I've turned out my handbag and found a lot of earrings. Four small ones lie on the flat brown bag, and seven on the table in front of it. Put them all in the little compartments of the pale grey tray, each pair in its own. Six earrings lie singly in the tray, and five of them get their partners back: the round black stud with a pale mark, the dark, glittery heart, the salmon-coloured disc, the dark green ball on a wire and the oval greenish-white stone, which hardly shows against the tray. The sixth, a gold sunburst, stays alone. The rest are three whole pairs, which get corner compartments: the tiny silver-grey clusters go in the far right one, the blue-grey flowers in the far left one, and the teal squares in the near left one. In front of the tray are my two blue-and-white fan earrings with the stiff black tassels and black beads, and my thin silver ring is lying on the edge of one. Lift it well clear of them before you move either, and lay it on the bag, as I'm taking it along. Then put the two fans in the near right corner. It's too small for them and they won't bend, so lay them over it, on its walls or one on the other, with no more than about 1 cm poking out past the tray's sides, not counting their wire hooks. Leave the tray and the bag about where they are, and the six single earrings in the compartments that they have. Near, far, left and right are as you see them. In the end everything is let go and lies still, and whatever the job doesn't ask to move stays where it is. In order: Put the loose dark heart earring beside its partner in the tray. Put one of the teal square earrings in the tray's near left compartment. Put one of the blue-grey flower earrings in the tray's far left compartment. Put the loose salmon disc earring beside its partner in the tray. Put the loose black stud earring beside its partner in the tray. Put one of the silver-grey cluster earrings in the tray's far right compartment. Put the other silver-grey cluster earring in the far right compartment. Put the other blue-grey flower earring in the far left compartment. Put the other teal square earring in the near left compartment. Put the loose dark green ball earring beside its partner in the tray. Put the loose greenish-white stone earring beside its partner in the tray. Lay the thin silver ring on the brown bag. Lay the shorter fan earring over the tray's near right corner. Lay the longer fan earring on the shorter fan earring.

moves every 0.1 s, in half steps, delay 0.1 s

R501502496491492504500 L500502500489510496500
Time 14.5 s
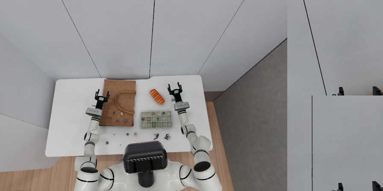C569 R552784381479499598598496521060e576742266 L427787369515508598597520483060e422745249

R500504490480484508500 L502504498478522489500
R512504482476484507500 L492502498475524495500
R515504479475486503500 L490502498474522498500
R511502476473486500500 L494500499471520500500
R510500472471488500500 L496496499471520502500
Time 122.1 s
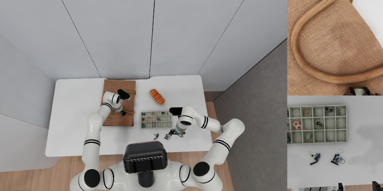C569 R550783291501599490600500503059e599704285 L457819335503600498580496440020e438712293

hold
L504500501
hold
hold
hold
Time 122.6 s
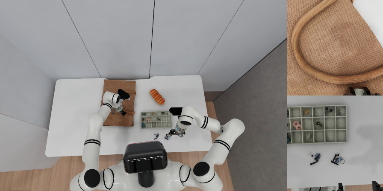C569 R550783291501599490600500503059e599704285 L457819336503600498580496440020e438711293

hold
L515474495
L531450490502500498490
L546460487
L552480485505504497490
L565492481503502495490
L565494481
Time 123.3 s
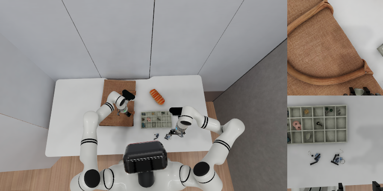C569 R550783291501599490600500503059e599704285 L469812331506600499581495442020e435706294

L568498480504504499490
L573500477505504497490
L570500478503504497490
L570500478503504497490
L572500479505502497490
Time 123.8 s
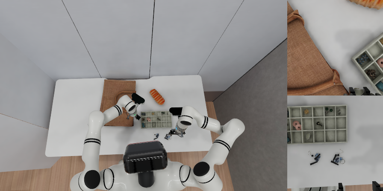C569 R550783291501599490600500503059e599704285 L488811325508600502581494442020e442706295

L570500478505502497490
L571500476503504497490
L571500476503504497490
L570502480503502497490
L561504483503502497490
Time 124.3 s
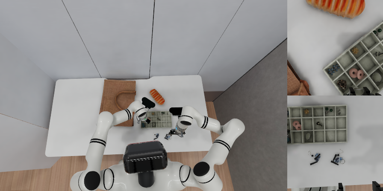C569 R550783291501599490600500503059e599704285 L505811319511599504580493441020e452707294

L550506486503502497490
L539504490
L530502494
L519510496502500498490
L513516497
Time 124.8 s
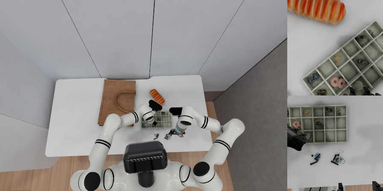C569 R550783291501599490600500503059e599704285 L514813317513599506580493441020e459708292

L509516498
L507514497
L507514497
L508514500
L506508501
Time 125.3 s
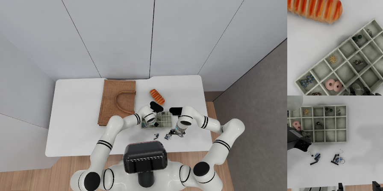C569 R550783291501599490600500503059e599704285 L516816316513599506580493441020e462710290

L504504501502500498514
L502506502502500498507
L498504502
L497502503
hold
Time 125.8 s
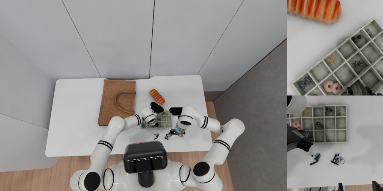C569 R550783291501599490600500503059e599704285 L517817316514599507580493440027e462711290

hold
hold
hold
R500514500502488502468 L486476497
R500528498503476503468 L471448494500500502500
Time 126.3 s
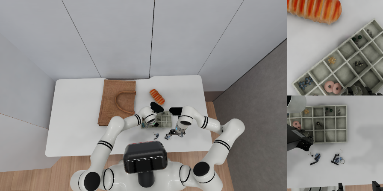C569 R550784291500600490600500507048e599705285 L517816315514599506580492441027e460710291

R499528494502480500479 L467450501
R497524493502480502495 L453470500499502504500
R497526495502478502500 L437484490
R499528494502478500500 L421490487499500504500
R499518496500486500500 L446494492
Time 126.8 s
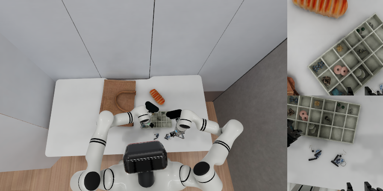C569 R550790291501600493597501525027e599707283 L506808313512599505580493440027e449704295

R499518496500486502500 L450496493499500504500
R499524496502480502500 L439494489
R499528494502478502500 L423494487e429500497
R499518496502486502500 L446496492500498502500e448508493
R499518496502486500500 L447498489497498503500
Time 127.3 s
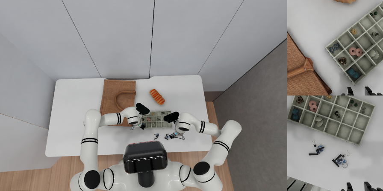C569 R550795290501600494591501541027e599710282 L491807310510599505580495440027e435701296

R499524496502480500500 L438494485
R497526493502478502500 L421494487499500506500
R499518496502486502500 L446496492
R499520496500486500500 L449496491e454504484
R499524496502480500500 L437496486500500502500e442504477
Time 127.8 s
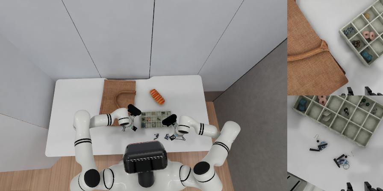C569 R551801289501600496584501555027e599712281 L478806307508600503580496440027e424700294

R499526496502478502500 L420496483
R499518496502486502500 L447496491499498504500
R500520498502488500500 L449496491
R498524498502480500500 L439494487499500504500
R499528494502478502500 L421496485
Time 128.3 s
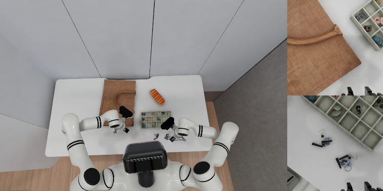C569 R551806289501600498573500568027e599713280 L463805303506600503580497440027e412699289

R499518496500486502500 L447496491e459500473
R501518496500486500500 L447496489497498503500e459500471
R498524498502480500500 L438496485
R499528496502478502500 L422496481497498503500
R499518496502486502500 L447496489
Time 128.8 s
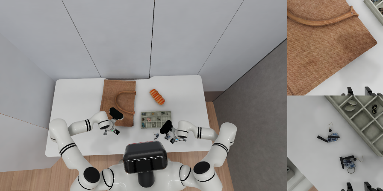C569 R550812288500600500560500580027e599715279 L448804300503600501580498440027e401696282

R500508498 L448496487499498504500
L444494486
L440496485
L452496487499498504500
L469498491
